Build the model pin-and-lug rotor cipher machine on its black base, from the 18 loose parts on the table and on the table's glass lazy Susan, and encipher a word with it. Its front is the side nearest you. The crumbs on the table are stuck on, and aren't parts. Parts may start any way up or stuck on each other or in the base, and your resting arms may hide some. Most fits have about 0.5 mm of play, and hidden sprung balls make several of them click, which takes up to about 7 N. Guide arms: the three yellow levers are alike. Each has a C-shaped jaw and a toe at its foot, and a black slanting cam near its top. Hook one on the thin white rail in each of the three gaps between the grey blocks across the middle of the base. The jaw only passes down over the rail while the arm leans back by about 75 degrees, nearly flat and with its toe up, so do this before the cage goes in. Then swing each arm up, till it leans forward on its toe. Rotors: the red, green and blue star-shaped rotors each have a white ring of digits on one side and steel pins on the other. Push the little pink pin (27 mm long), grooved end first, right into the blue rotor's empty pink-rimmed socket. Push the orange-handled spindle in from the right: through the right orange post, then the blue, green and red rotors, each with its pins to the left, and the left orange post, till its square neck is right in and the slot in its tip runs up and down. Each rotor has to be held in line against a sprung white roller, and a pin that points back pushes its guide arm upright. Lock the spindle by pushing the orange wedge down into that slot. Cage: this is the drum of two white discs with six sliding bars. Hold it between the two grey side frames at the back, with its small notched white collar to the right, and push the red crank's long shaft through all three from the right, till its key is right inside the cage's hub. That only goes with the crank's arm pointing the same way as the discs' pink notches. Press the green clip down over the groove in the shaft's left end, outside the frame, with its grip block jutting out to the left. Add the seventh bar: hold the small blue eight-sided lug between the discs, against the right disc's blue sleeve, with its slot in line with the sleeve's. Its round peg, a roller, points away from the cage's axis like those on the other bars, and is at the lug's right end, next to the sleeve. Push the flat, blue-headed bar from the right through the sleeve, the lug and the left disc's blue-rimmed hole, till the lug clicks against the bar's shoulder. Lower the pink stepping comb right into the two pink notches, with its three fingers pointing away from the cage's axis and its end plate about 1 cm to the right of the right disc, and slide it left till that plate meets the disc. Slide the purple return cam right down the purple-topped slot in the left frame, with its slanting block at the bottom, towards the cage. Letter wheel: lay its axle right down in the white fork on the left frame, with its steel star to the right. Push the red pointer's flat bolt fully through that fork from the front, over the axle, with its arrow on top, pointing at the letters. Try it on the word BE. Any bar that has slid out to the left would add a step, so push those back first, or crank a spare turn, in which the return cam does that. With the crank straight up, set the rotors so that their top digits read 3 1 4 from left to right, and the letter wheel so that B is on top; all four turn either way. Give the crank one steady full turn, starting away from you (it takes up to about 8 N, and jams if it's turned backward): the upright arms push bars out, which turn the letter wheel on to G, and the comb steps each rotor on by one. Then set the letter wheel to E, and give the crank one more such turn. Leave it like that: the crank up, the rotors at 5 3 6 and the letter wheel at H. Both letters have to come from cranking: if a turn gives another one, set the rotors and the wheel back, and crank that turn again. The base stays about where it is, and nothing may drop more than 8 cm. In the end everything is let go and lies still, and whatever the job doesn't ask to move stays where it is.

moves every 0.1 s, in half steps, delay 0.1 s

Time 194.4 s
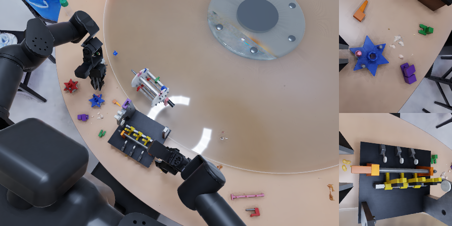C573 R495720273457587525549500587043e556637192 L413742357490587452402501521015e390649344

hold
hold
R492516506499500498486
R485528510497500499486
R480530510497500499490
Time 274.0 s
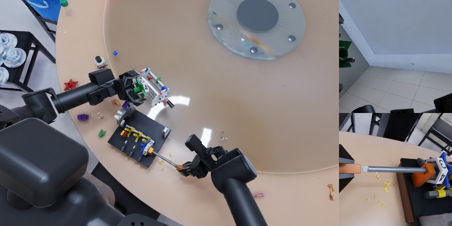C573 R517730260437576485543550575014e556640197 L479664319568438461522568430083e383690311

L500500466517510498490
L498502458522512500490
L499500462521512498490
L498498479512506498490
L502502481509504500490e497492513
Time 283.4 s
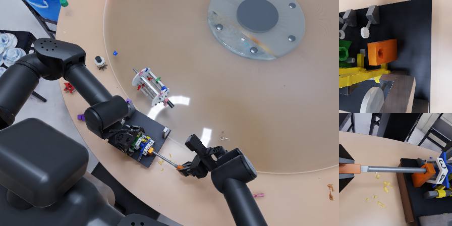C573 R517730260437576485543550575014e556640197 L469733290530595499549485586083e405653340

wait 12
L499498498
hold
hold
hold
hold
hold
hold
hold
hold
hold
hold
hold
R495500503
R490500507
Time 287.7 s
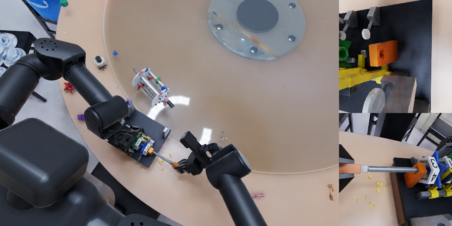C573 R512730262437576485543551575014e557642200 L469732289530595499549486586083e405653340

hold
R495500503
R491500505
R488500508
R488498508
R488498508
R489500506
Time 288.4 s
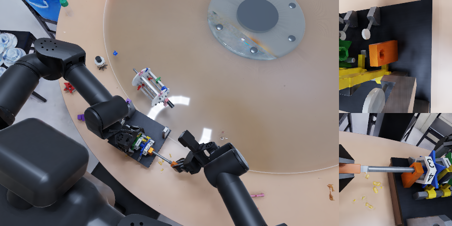C573 R510730264437576485543551575014e557643201 L469732289530595499549486586083e405653340

R491500505
R496500502
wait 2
R495500503
R492500506
R492500506
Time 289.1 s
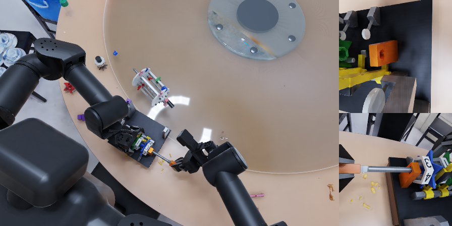C573 R509730264437576485543551575014e557643202 L469732289530595499549486586083e405653340

R491498505
R491498505
R492500506
R496500505
hold
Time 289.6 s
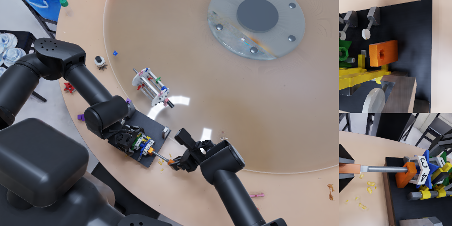C573 R507730265437576485543550575014e557644203 L469732289530595499549486586083e405653340

hold
hold
R502500499 L502500499
L504500498
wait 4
L502500499500500500518
L502500499500500500518
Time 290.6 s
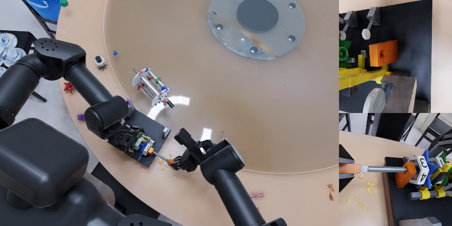C573 R507730265437576485543550575014e557644203 L469732289530595499549486586084e406653340

L502500499500500500516
L502502508502498499505
L502502508
L501500506
L502500504
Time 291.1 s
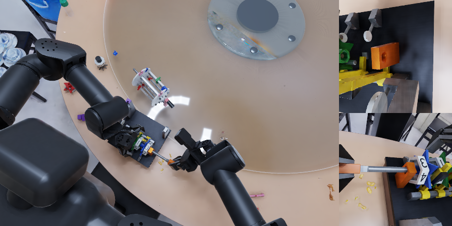C573 R507730265437576485543550575014e557644203 L469732289530595498549486586100e406653340

hold
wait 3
L496484500
L489470501
L490462503
L490462503
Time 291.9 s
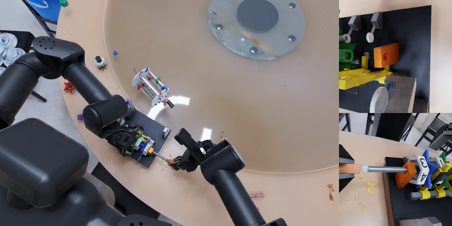C573 R507730265437576485543550575014e557644203 L467728289530595498549486586100e404651341

L483452511502486499506
L474442520499474498506
L472448524498466496505
L471456526500462496500
L465464525499462498500
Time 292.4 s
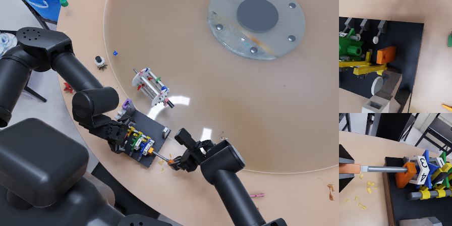C573 R507730265437576485543550575014e557644203 L460714294531595506523486596106e394645344

L462468526497462499500
L461472529497462499500
L459472530498462496500
L456476532498462496500
L452478534497462499500
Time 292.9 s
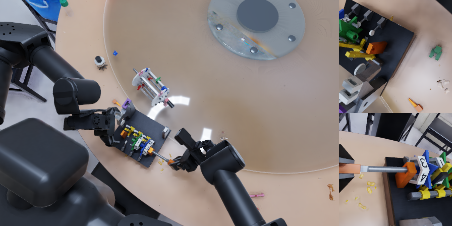C573 R507730265437576485543550575014e557644203 L450707302529595515488488599106e376642344

L451482536497462499500
L451486536498462496500
L450490537498460496500
L448492538499462498500
L444494540497462499500
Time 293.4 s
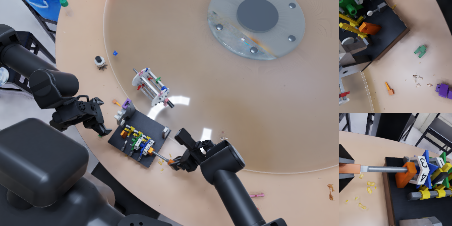C573 R507730265437576485543550575014e557644203 L439704311525594523458489590106e357639339

L444496540496460497500
L444500540496460497500
L444504540497462499500
L443506543499462498500
L443508543498460496500
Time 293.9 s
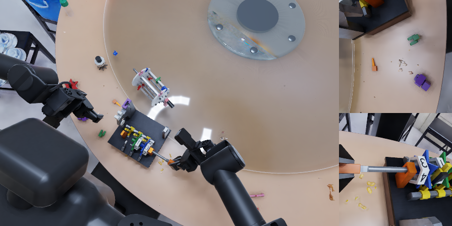C573 R507730265437576485543550575014e557644203 L425705323517594528429492570106e338635328

L442512541496460497500
L441516542497460499500
L442518544497460499500
L443520543497462499500
L443524543499462498500
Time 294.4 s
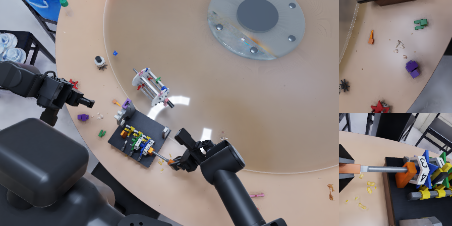C573 R507730265437576485543550575014e557644203 L410708334508595531409494541106e327631316

L442526541498460496500
L443530538496460497500
L444532540497460499500
L448534538497460499500
L449536536496462497500e497488495
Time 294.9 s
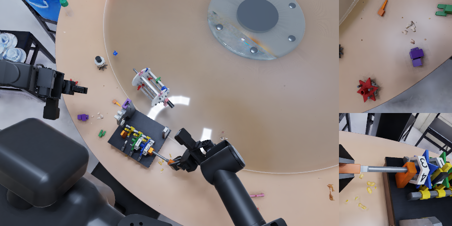C573 R507730265437576485543550575014e557644203 L397715345499595532400497507106e322629309

L450538535496462497500e500490500
L448540534497460499500
L454544533497462499500
L457546529497462499500
L460548527496462497500
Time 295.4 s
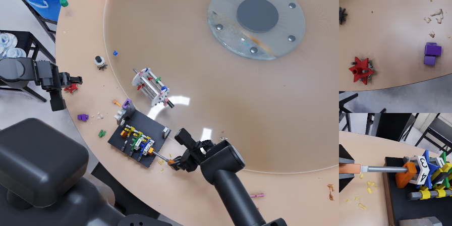C573 R507730265437576485543550575014e557644203 L384726355490596528405499468106e323629310

L464550526496462497500
L465550525497462499500
L472546519497466499500
L481534512497478499500
L487528509500488500500
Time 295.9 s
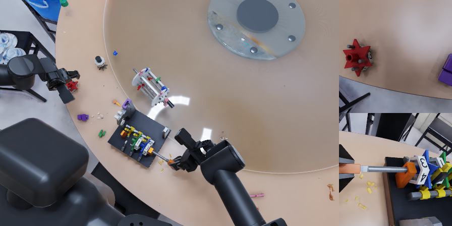C573 R507730265437576485543550575014e557644203 L377735360484596522417499444106e325633313

L490528507500492500500
L490528503499494498500
L491522505499494498500
L491516505
L496514505500496500500
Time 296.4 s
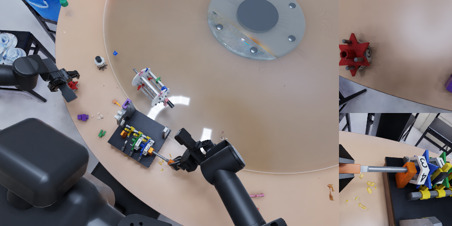C573 R507730265437576485543550575014e557644203 L375741362484596521420500440106e326635315

L496514502
L496514500
L496514500500498500500
L496512500
L500506500
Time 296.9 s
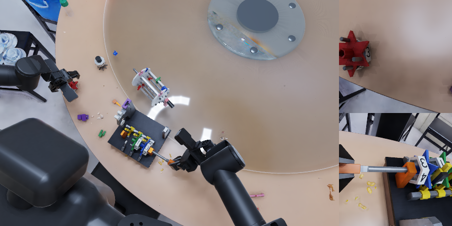C573 R507730265437576485543550575014e557644203 L374743363483596521421500438106e328636316

hold
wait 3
L499522503499498498500
L497538506
L494540505
L495530503
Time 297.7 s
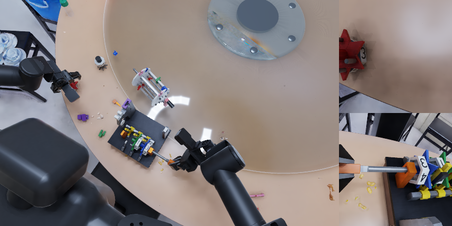C573 R507730265437576485543550575014e557644203 L374750364484597521422500437106e329638318

L495524503
L495520503
L495516503
L496514502
L497512504
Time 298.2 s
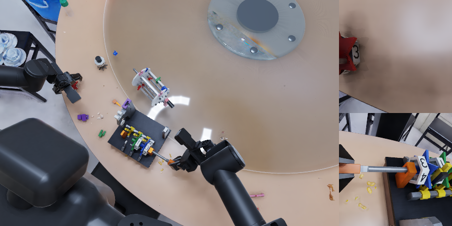C573 R507730265437576485543550575014e557644203 L373754365484596521422500437106e331640320

L498512501
L498512501
L498512501
L498506501500500500460
L498502501500500500460
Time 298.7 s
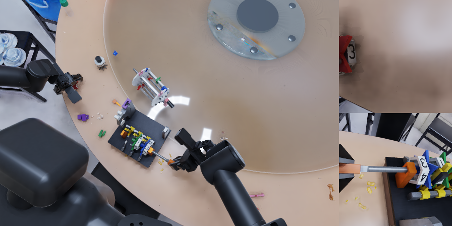C573 R507730265437576485543550575014e557644203 L372756365484597520422500437090e332641321

L500500500500500500460
L500500500500500500460
L500500500500500500460
L500500500500500500460
hold
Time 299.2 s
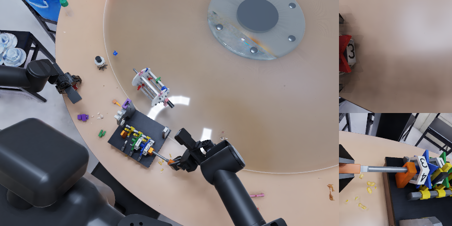C573 R507730265437576485543550575014e557644203 L372756365484597520422500437083e331640320

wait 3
L500492500
L500484500
L499460503
L502440504
L503456505
L503482505
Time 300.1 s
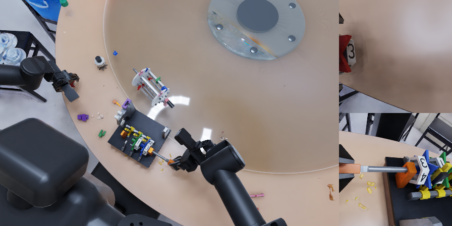C573 R507730265437576485543550575014e557644203 L372748365484597520422500437083e329638318

hold
hold
hold
L526484511500506500490
L550470519500512500490
L568464528502514499490
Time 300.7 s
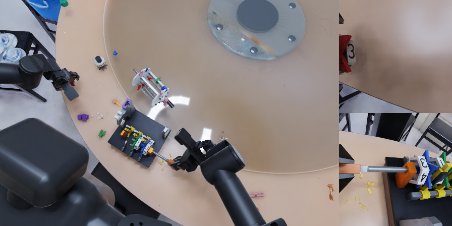C573 R507730265437576485543550575014e557644203 L376745367484597520420499440083e330638319

L543476518502510499490
L548484518501508497490
L556484521500508500490
L573480528500510500490
L547488521502508499490
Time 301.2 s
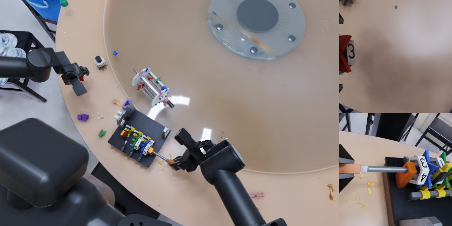C573 R507730265437576485543550575014e557644203 L390740371485597521415499447083e335640324

L547490521502506499490
L555490523500508500490
L576486528502510499490
L546492519
L548494518500506500490
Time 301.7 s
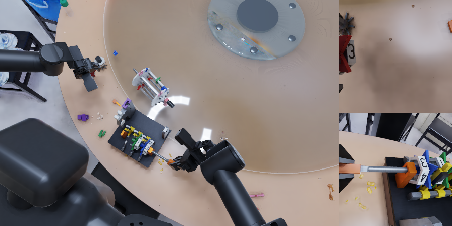C573 R507730265437576485543550575014e557644203 L404738376488596523412500453083e344643330

L555496523500508500490
L574492529502510499490
L544496520
L547498521500506500490
L557502522500508500490
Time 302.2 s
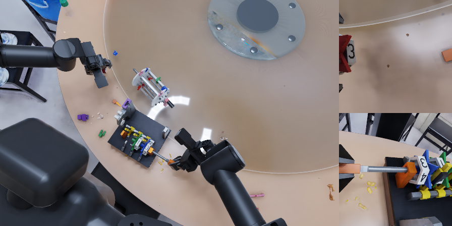C573 R507730265437576485543550575014e557644203 L416737381488596524409499459083e353647336

L575500527500512500490e557524518
L546500519500506500490e537520510
L541510517500506500490
L542516516500508500490
L551514516500510500490
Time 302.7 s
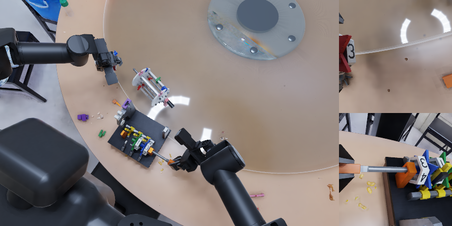C573 R507730265437576485543550575014e557644203 L431739387490596525406499467083e364650339

L538512516500506500490
L530510514502506499490
L515506508
L505512502
L503516501
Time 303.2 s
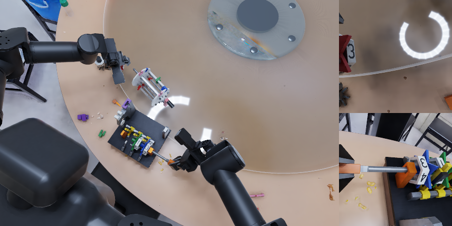C573 R507730265437576485543550575014e557644203 L436741389491596526405499470083e371652340

L500520500
L500516500
L499512498
L501512497
L500514500
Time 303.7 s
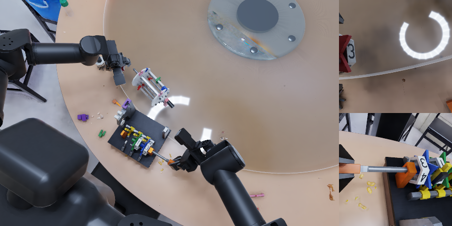C573 R507730265437576485543550575014e557644203 L436744389491596526405499470083e372653340

L500510500
L500508500
L502508499
L501506497
L501504497
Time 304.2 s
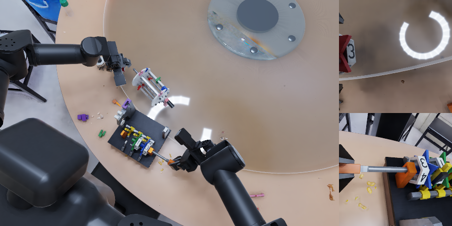C573 R507730265437576485543550575014e557644203 L436746389491596526405499470083e372654340

hold
hold
L499502498500500500524
L499502498500500500524
L500502500498500501522
L501500502500500500507
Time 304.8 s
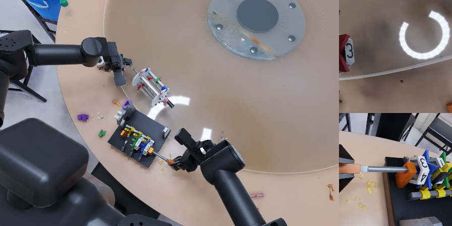C573 R507730265437576485543550575014e557644203 L436746389491596525405499470106e373654340

hold
hold
hold
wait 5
L500484496
L503470492
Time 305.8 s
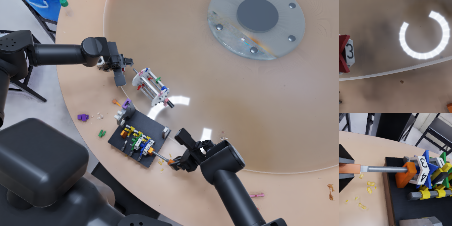C573 R507730265437576485543550575014e557644203 L436745388491596526404499470107e372654340

L506460490
L508460489
L504470491497492486500
L502480490493482474500
L494488492492478471500
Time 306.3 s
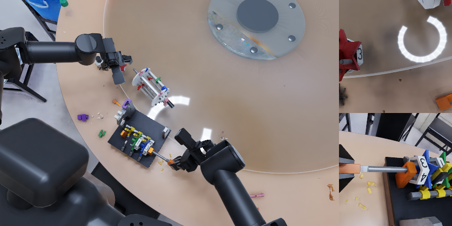C573 R507730265437576485543550575014e557644203 L437737386498597523407507464107e366651339

L499492489493480470500
L495494491493480470500
L494496488493480470500
L492498488493478470500
L493500486492480471500
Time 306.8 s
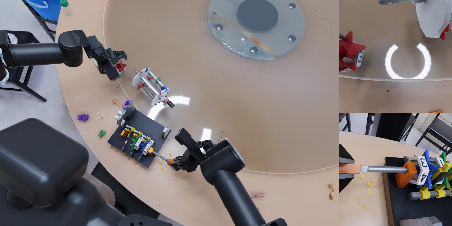C573 R507730265437576485543550575014e557644203 L436736384522596519421529447107e354650335

L492500488492480471500
L490500489493480470500
L489502488493480470500
L489504488492480472500
L489504488492480472500
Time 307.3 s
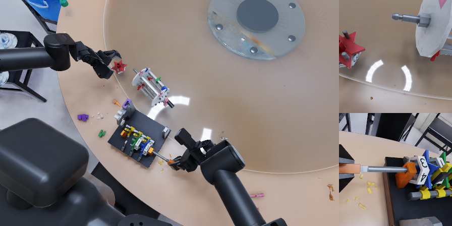C573 R507730265437576485543550575014e557644203 L434735382545587520443545432107e345649329

L491504487492480471500
L488506486492480471500
L487506489492480471500
L486508489492478471500
L486508489492478472500
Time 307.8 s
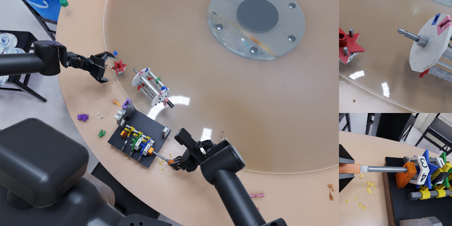C573 R507730265437576485543550575014e557644203 L433735380564573525471553420107e339649325

L485510488492480472500
L486510489492480471500
L486514489492480471500
L486514489492480472500
L487516489491480473500
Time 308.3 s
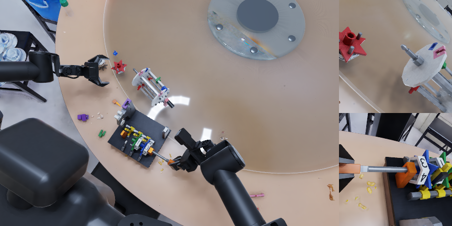C573 R507730265437576485543550575014e557644203 L430736378577553535504551414107e336652321

L489514488490480472500e500532482
L489514488492480471500e502538481
L490514489492480471500
L491514491492480471500
L492512493492478471500
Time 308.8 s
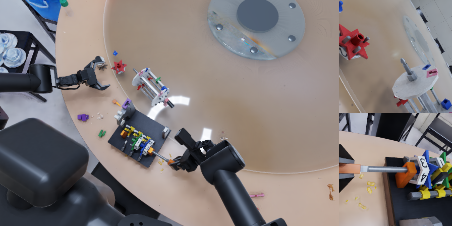C573 R507730265437576485543550575014e557644203 L428737377582535546530541414107e337659317

L493514495492480471500
L495512494492480471500
L494512497492478471500
L495510496492480471500
L499510498492480471500
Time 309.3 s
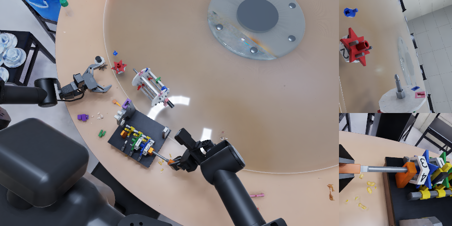C573 R507730265437576485543550575014e557644203 L427739376579517559555523420107e343671312

L498508501493478470500
L500508500493478470500
L500510500492480471500
L508506507494488480500
L513506511498494492500
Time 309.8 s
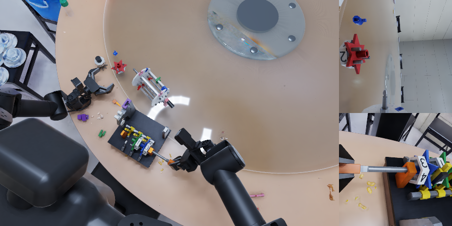C573 R507730265437576485543550575014e557644203 L427740377570502571571503430107e350682307

L512500514
L513498511500498496500
L510500511
L511500508
L510498511499498498500
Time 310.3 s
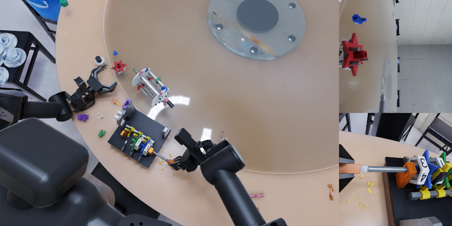C573 R507730265437576485543550575014e557644203 L429740380569500573573501431107e354685306

L509500509
L507500505e506508490
Le502506490
hold
hold
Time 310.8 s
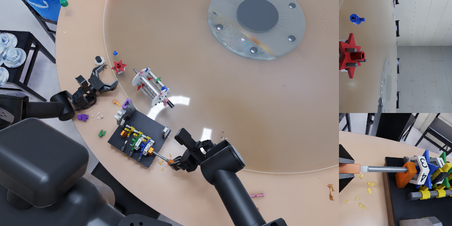C573 R507730265437576485543550575014e557644203 L430740382568500573573501432107e355686305

L503500496
L503500496
hold
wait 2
L515500515
L525500527
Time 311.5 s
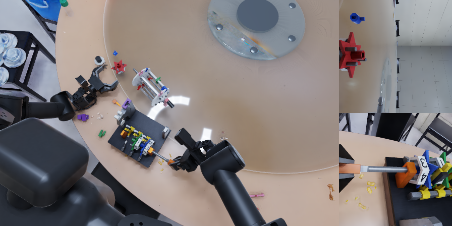C573 R507730265437576485543550575014e557644203 L432740383568501573573501432107e357686306

L528496533
L520496526
L517498520
L514498518
L512498514
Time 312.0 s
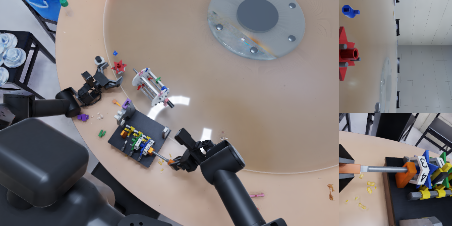C573 R507730265437576485543550575014e557644203 L437740388568500573573500432107e361687307

L509498513
L508498512
L506498512
L506498512
L507498510
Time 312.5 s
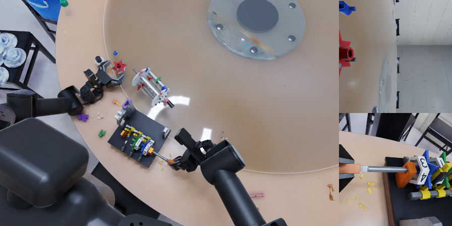C573 R507730265437576485543550575014e557644203 L439740390568500573573501432107e363688308

L505498506501498497460
L502500504499500498460
L501500502500500500460
L497498504500500500460
L499498503500498500460
